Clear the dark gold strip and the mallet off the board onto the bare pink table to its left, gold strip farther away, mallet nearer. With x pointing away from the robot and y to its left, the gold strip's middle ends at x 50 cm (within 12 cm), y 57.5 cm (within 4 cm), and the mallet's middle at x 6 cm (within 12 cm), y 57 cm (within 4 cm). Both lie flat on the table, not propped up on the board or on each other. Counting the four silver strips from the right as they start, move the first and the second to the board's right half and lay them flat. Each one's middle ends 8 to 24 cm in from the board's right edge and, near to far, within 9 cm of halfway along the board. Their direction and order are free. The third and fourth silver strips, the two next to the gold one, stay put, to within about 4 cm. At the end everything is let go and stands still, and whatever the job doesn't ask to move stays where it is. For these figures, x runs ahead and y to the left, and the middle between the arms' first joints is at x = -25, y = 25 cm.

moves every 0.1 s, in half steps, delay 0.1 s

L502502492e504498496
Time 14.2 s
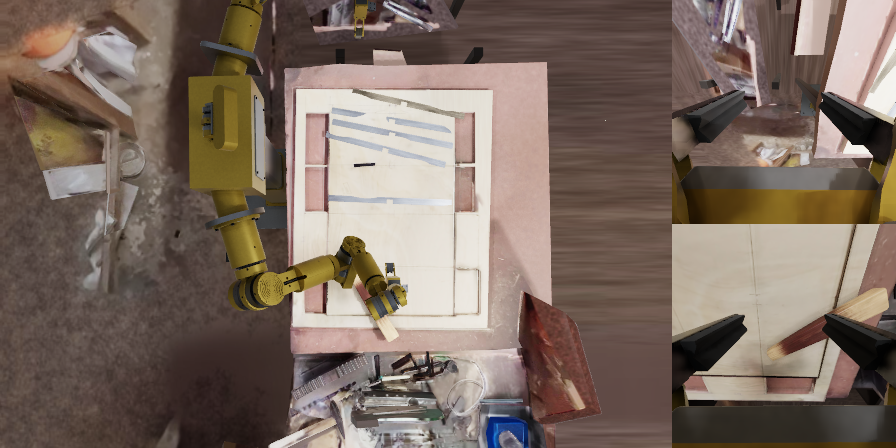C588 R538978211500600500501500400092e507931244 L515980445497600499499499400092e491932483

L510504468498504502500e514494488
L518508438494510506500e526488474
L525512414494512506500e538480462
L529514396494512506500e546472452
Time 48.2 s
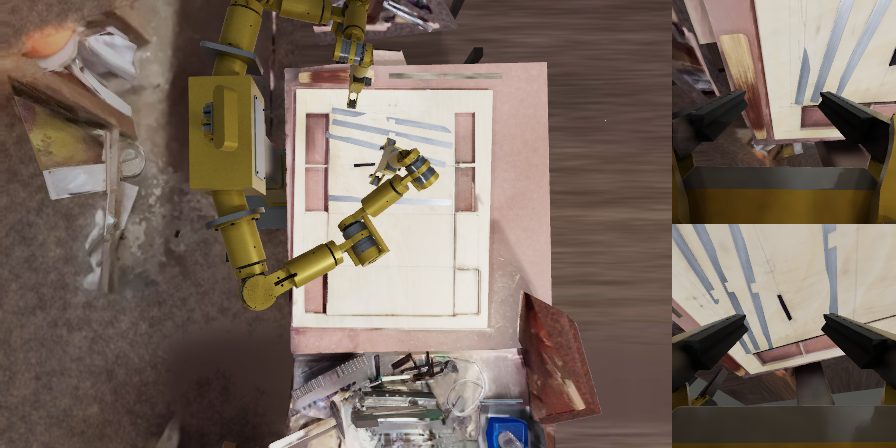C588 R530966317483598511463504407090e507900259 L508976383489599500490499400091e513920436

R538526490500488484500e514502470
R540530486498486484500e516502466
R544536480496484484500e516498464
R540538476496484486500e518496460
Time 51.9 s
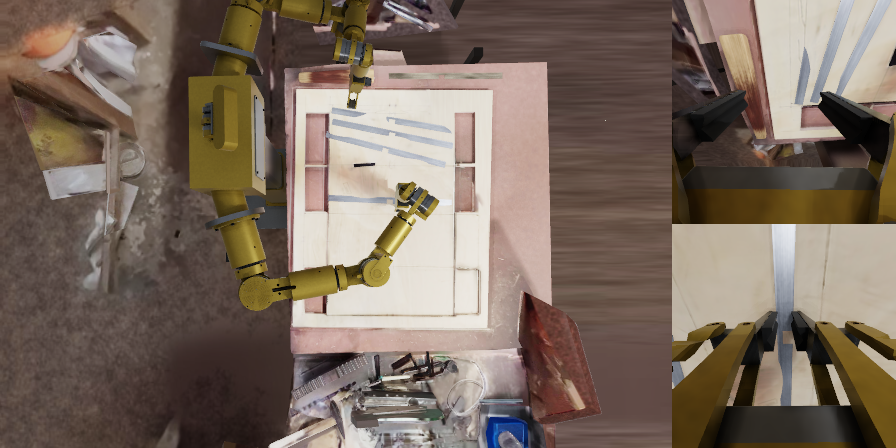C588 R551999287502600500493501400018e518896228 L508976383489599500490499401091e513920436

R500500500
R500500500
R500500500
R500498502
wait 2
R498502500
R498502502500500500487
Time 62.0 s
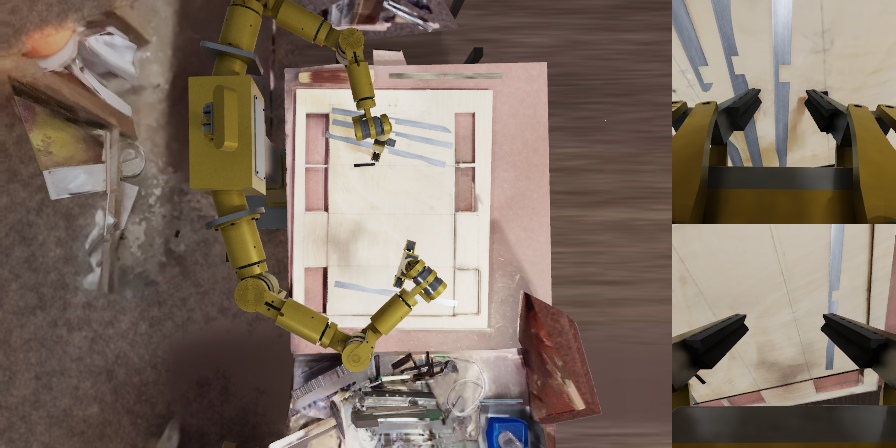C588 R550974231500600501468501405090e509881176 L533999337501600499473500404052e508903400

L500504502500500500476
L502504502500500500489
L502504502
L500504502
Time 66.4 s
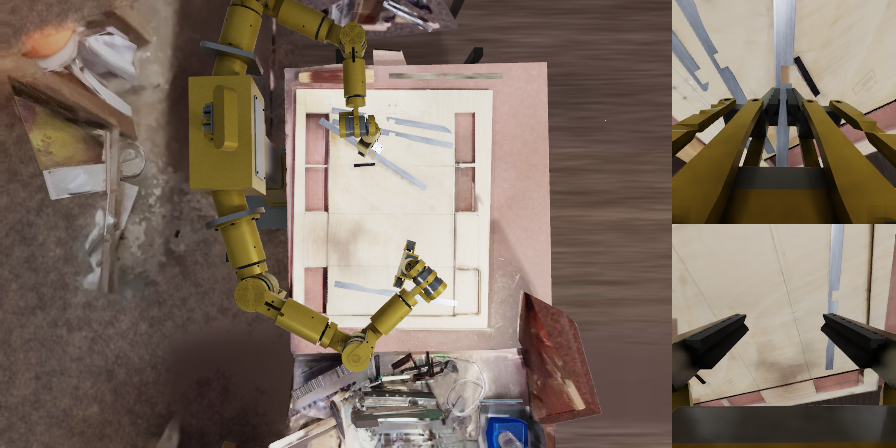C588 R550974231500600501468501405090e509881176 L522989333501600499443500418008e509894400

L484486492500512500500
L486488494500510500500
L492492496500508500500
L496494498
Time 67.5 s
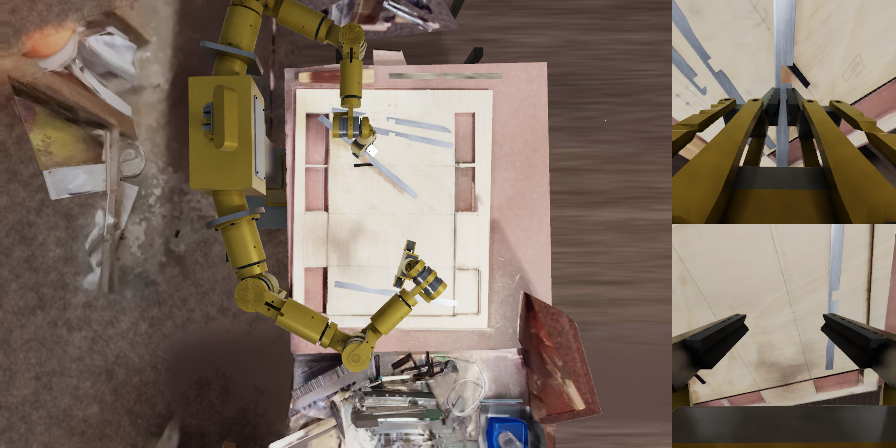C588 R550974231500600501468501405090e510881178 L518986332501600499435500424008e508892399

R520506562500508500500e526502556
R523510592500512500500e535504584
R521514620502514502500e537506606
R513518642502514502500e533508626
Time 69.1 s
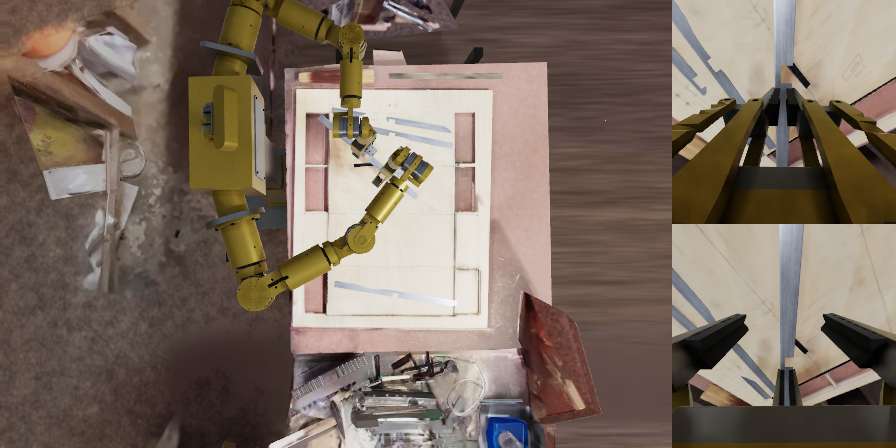C588 R540986314496600504436500423090e510887252 L518986332501600499435500424008e508892399

hold
hold
R500502500500502500460
R500502498500502500460
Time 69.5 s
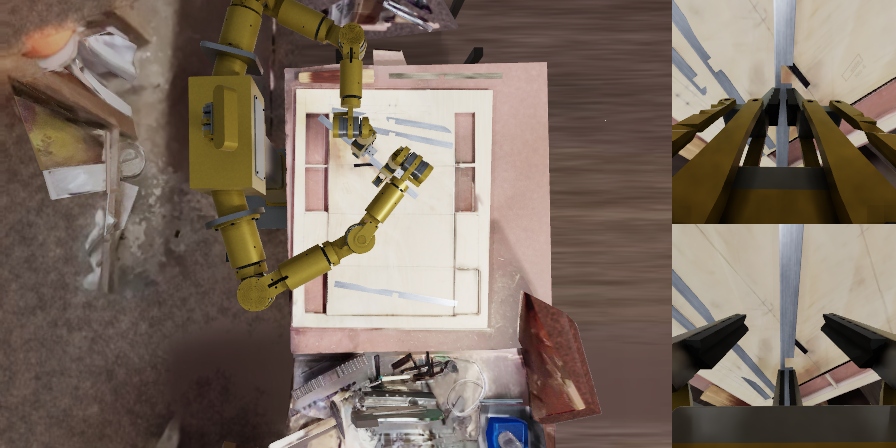C588 R540986314496600504436500423084e510887252 L518986332501600499435500424008e508892399

R498504496500500500466
R498504498500502500486
R500504496
R500506496
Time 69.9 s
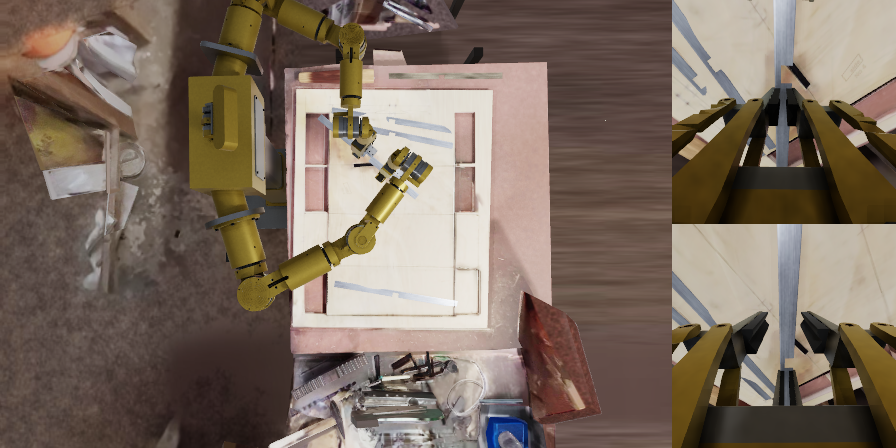C588 R539987314496600504435501424044e511888252 L518986332501600499435500424008e508892399

R500506496
R500504496
R500504498
R500506498
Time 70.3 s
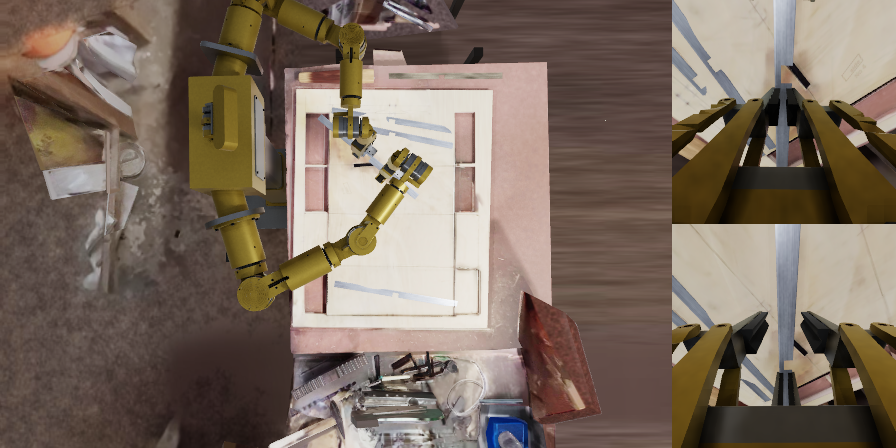C588 R539987313496600504435501424044e511888251 L518986332501600499435500424008e508892399

R500506496
R500504496
R500502498500502500460
R500500500500502502460
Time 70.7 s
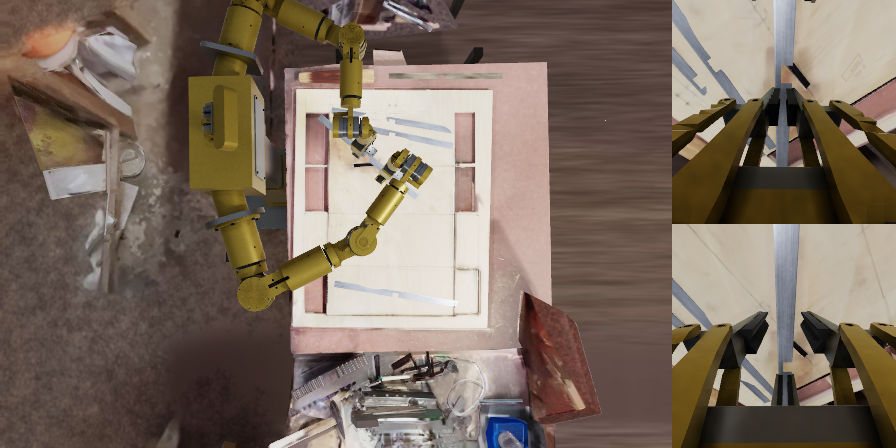C588 R539988313496600504435501424038e511888250 L518986332501600499435500424008e508892399

R500500500500502502469
R500500500500502500478
R500500498500502500478
R500500500500500500478
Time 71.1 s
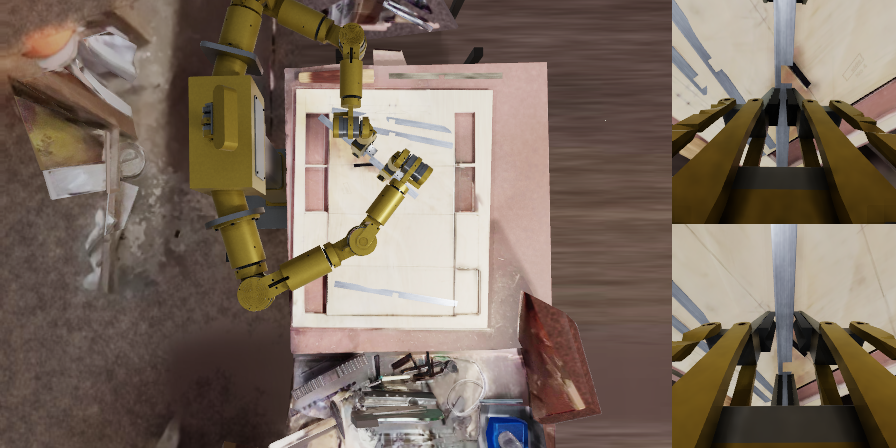C588 R539988313496600504434500425023e511889251 L518986332501600499435500424008e508892399

hold
hold
hold
hold
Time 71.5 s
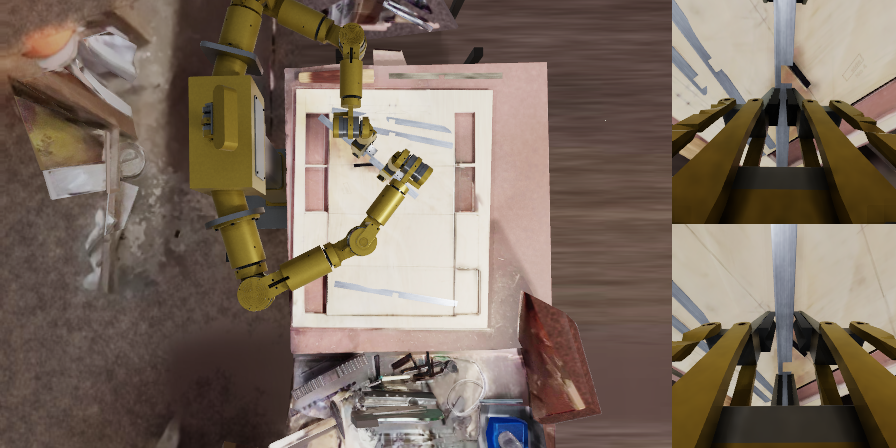C588 R539988313496600504434500425023e511889250 L518986332501600499435500424008e508892399

L500500500500500500525
L500500500500500500525
L500500500500502500517
hold
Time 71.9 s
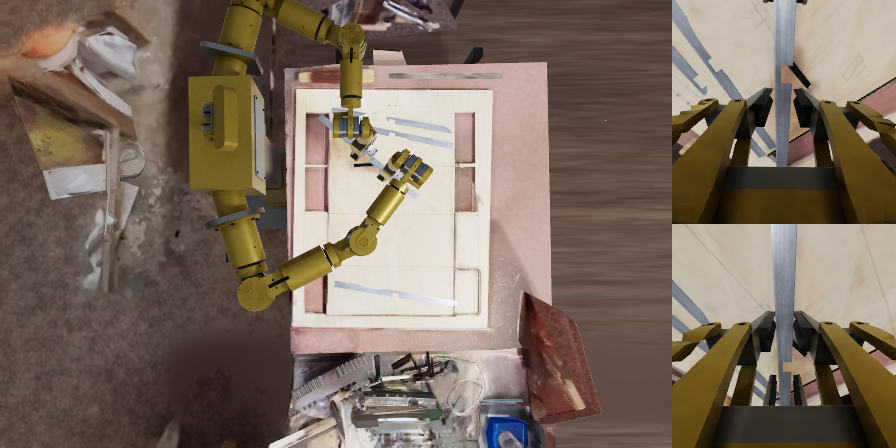C588 R539988313496600504434500425023e511889250 L518986332501600499435500424031e508892399

hold
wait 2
L500488500
L498476500
L496466518500500500540
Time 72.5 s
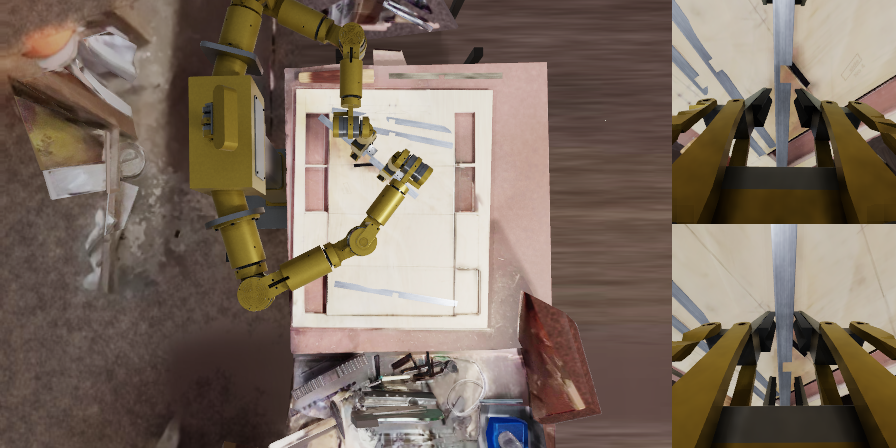C588 R539988313496600504434500425023e511889250 L518985332501600499435500424032e509891400

L492460538500500500540
L492452554500500500540
L490446562500500500527
L494448556498500498515
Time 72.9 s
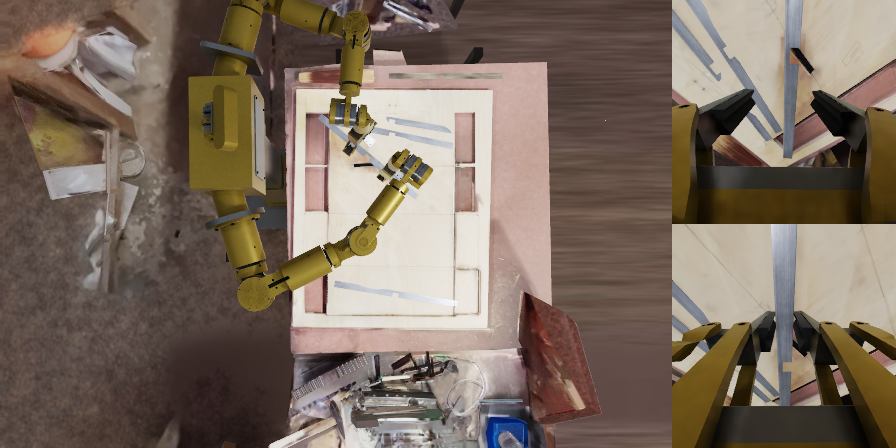C588 R539988313496600504434500425023e511889250 L515976340501600499434500425080e512887407

L496456546498498498506
L500476526
L504494506
hold
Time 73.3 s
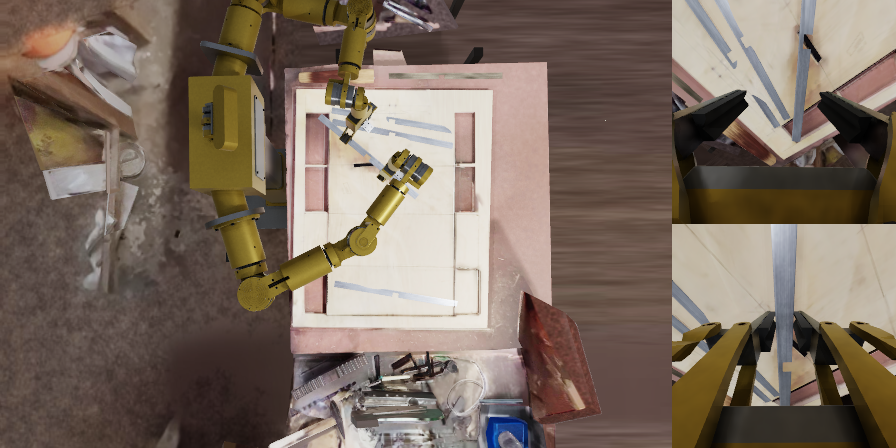C588 R539988313496600504434500425023e511889250 L514969348502600498435500424090e514883415

hold
R504502494e502500494
R516504476500496500490e508502480
R534504450500490500490e516504462
R549506426500488500490e522506444
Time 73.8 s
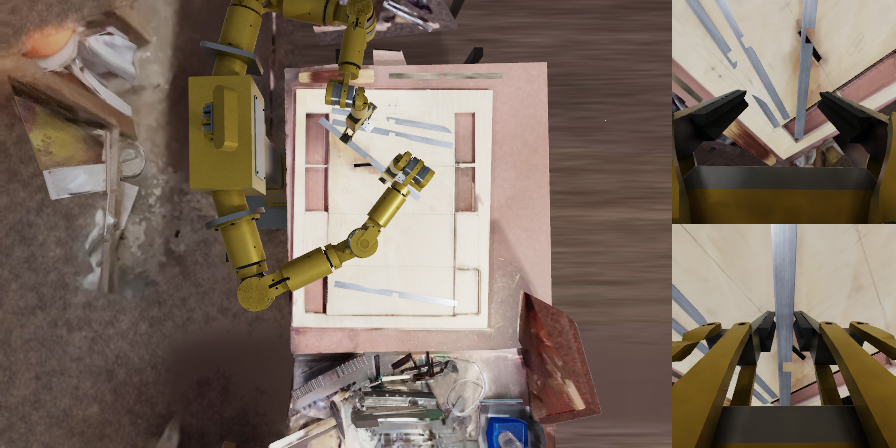C588 R542989310496600504437500423023e513889247 L514969348502600498435500424090e514883415

R557508404500488500490e525506428
R563510384500486500490e525506414
R565512366500484500490e523508402
R561512352500482500490e517508394
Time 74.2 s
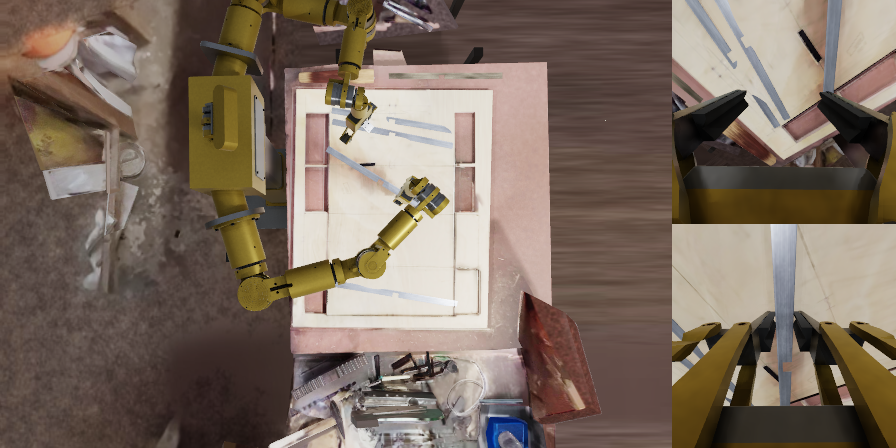C588 R554990289496600504447501415023e517890232 L514969348502600498435500424090e514883415

R557510340500482500490e511508386
R547510334500482500490e503508384
R535510334500482500490e493506384
R525508336500482500490e487504390
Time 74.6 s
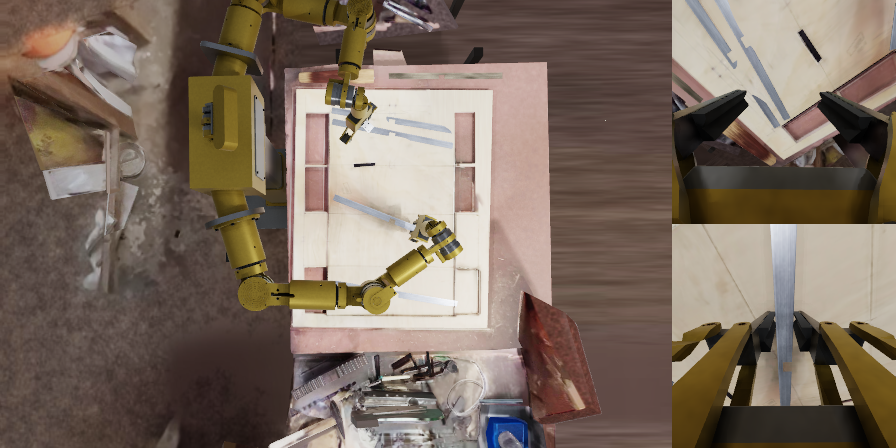C588 R565993257496600503463501407023e519892209 L514969348502600498435500424090e514883415

R515508344500484500490e481504398
R507506358500486500490e477504408
R499504376500488500490e475502424
R495502398498490500490e476500438
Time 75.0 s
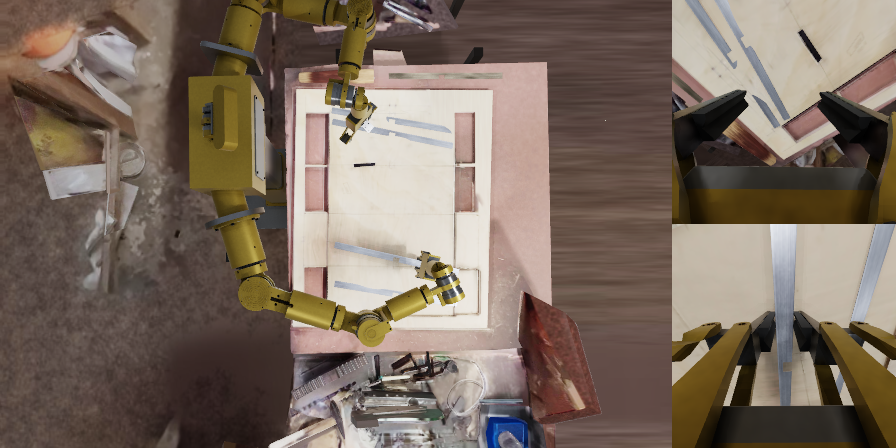C588 R568994226496600502477501403023e515892189 L514969348502600498435500424090e514883415

R495502424498494500490e482500456
R496502456500498500490e488500474
R498500482e496500490
R498500496
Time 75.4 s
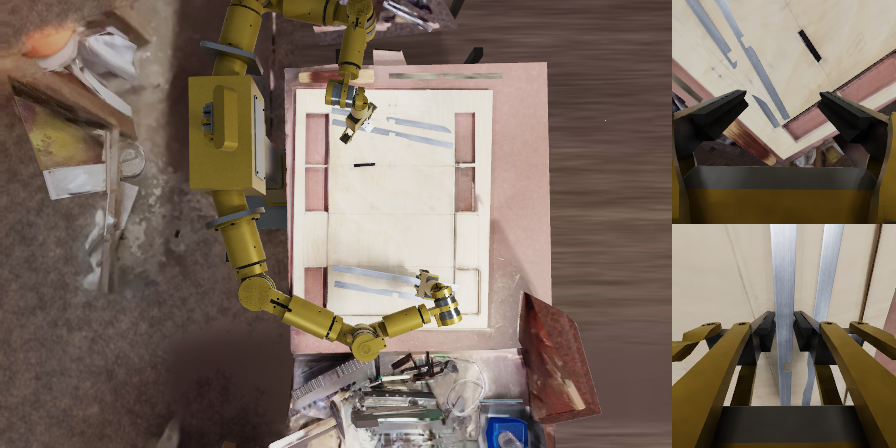C588 R567994213496600501481500402023e512892180 L514969348502600498435500424090e514883415

hold
hold
hold
R500504500
R500508498
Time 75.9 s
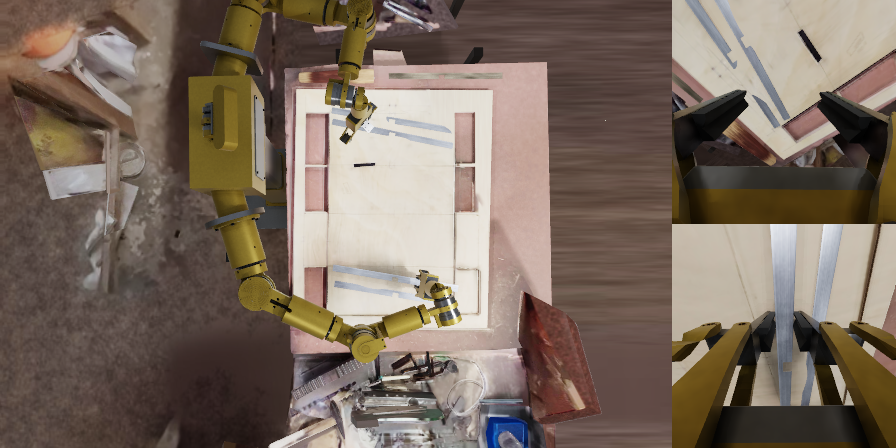C588 R567994212496600501481500402023e512892180 L514969348502600498435500424090e514883415

R500516500
R500524500500498502490
R498522500
R498516502
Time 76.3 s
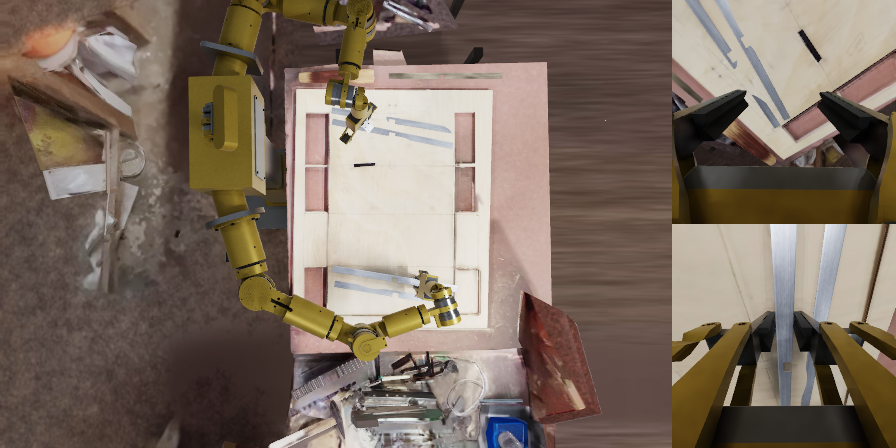C588 R566998212495600501482500402023e512894181 L514969348502600498435500424090e514883415

R500512500
R500510500
R500506500
R500504500
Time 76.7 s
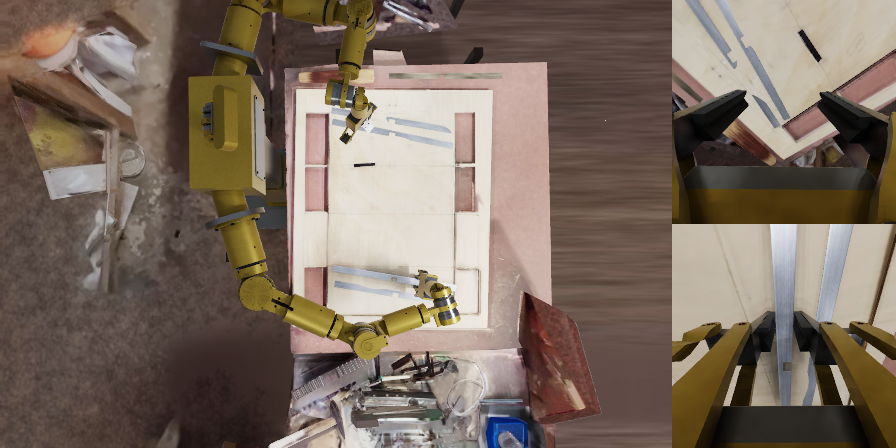C588 R566999212495600501482500402023e512895181 L514969348502600498435500424090e514883415

R500502502500500500514
R500502500500500500514
R500500500500500500512
hold
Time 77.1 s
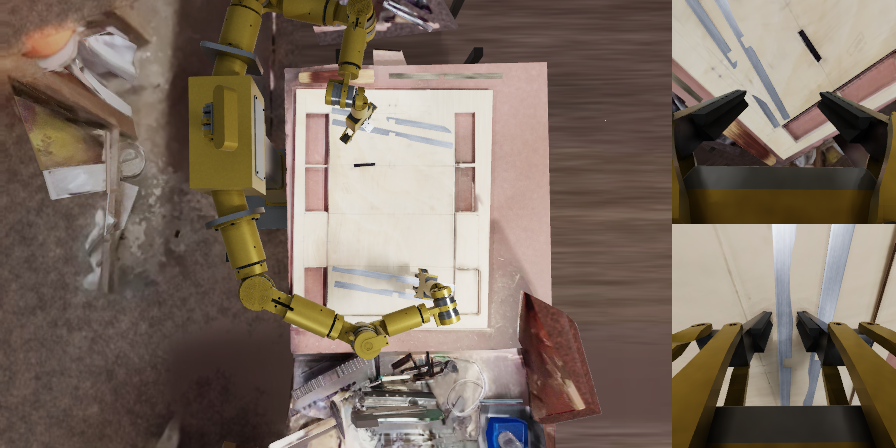C588 R566999212495600501482500402034e512895181 L514969348502600498435500424090e514883415

hold
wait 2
R500486500
R500470500
R494454500500500498540
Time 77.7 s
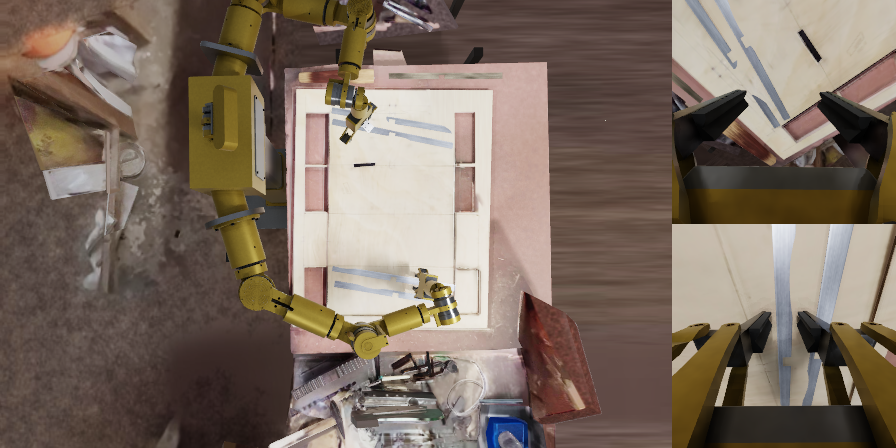C588 R566999212494600501482500402035e512895181 L514969348502600498435500424090e514883415

R486444500500500498540
R482430498500500500540
R480418500500500500524
R484426500502500498512
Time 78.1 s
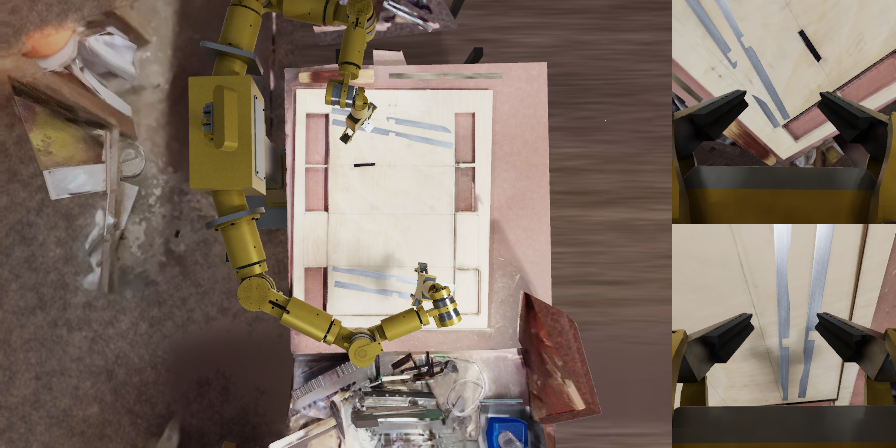C588 R562986213494600501482500402082e510889177 L514969348502600498435500424090e514883415

R486436500
R492464498
R500490500
hold
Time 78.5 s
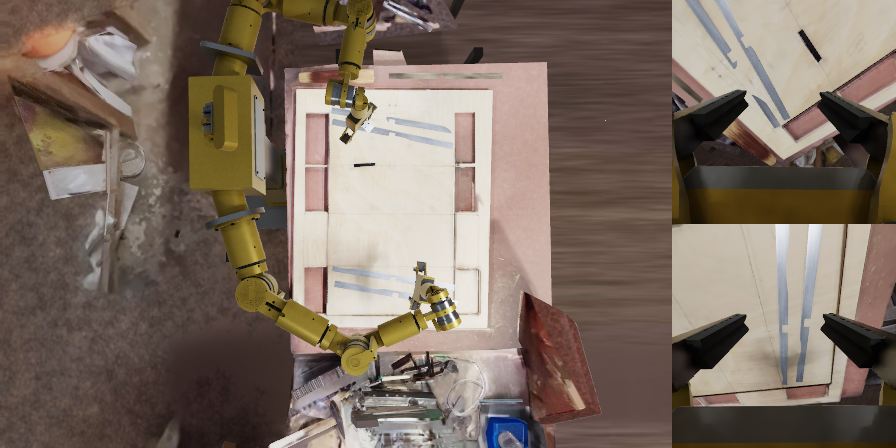C588 R560976213495600502482501402089e509884174 L514969348502600498435500424090e514883415

hold
hold
hold
hold
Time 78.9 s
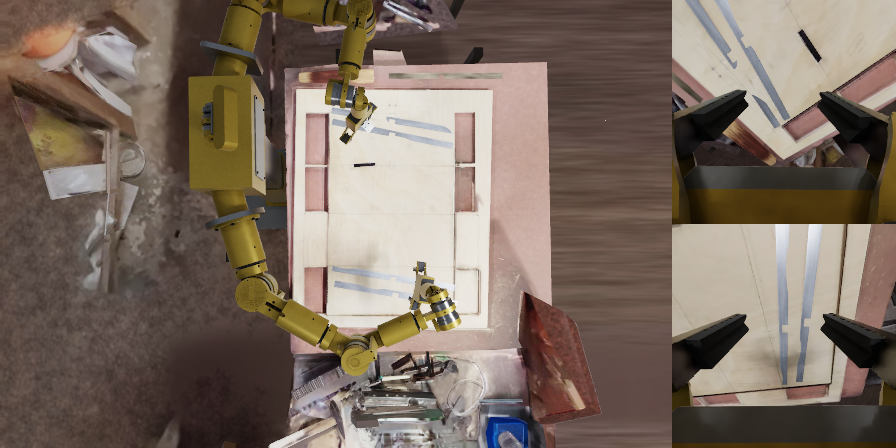C588 R560976213495600502482501402089e508884174 L514969348502600498435500424090e514883415

hold
hold
hold
hold
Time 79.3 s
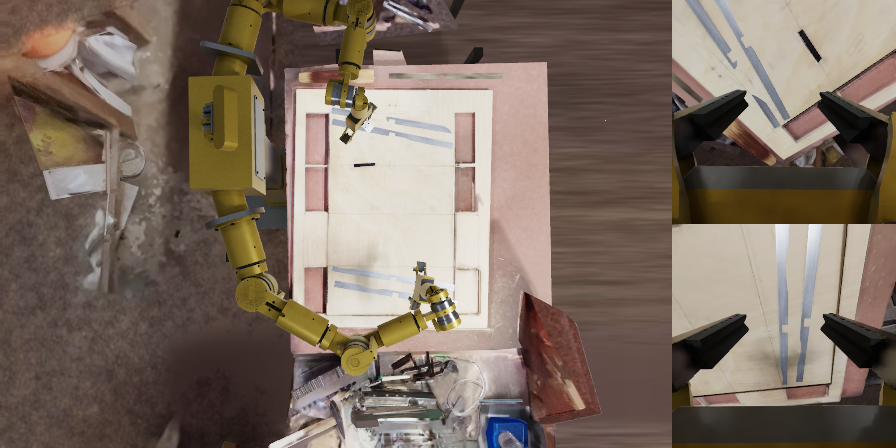C588 R560976213495600502482501402089e508884174 L514969348502600498435500424090e514883415

hold
hold
hold
hold
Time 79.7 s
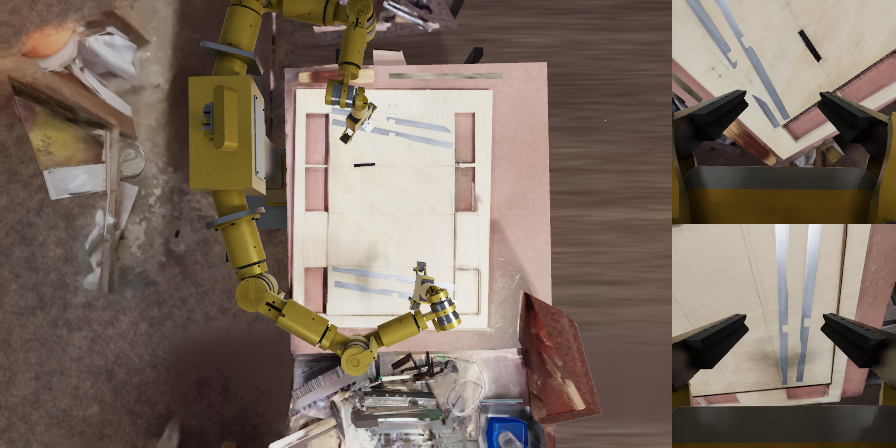C588 R560976213495600502482501402089e508884174 L514969348502600498435500424090e514883415

done
